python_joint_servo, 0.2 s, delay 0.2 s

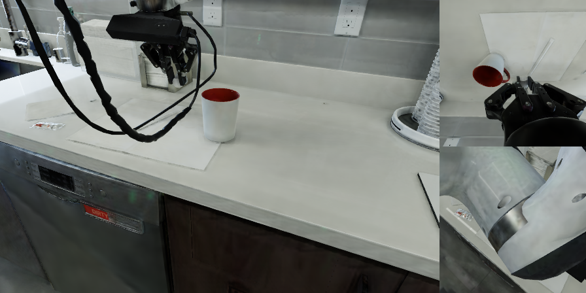R joints -17 15 7 -109 5 144 -19, 685 -111 141, 31 3 -95, -8 100 0, 26. Camera 139 -476 352, 78 35 -52, 43 -90 2
arm.servo_j([-0.296, 0.268, 0.125, -1.906, 0.085, 2.516, -0.330])
arm.gripper.move(0.026)

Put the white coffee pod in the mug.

arm.servo_j([-0.325, 0.561, 0.054, -1.311, -0.009, 1.956, -0.375])
arm.gripper.move(0.014)
